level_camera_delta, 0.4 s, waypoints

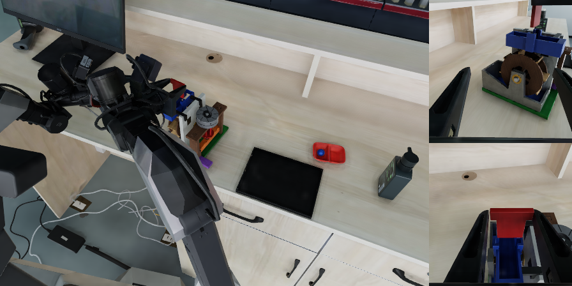R -85 505 582, 55 17 82, 83 -2 -55, 39. L -208 566 634, 99 -17 -1, -1 -1 -100, 80. Camera 704, 1 78 63, 100 -2 0

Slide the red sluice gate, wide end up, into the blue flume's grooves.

R500504499499499499489 L500500500500500500501
